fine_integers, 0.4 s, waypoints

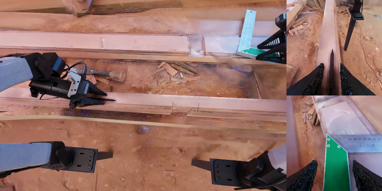R 402 -360 142, 14 70 -70, 91 -37 -19, 62. L 200 182 121, -4 -89 -46, -100 6 -1, 31. Camera 46 12 569, 36 7 -93, 8 -100 -4
40189,-35955,14213,-21054,-12891,-6996,6248,20028,18231,12120,14964,-15985,9241,3091

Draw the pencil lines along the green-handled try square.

40611,-35598,13922,-21054,-13058,-7072,6232,20095,18297,11731,15130,-15937,9106,3014
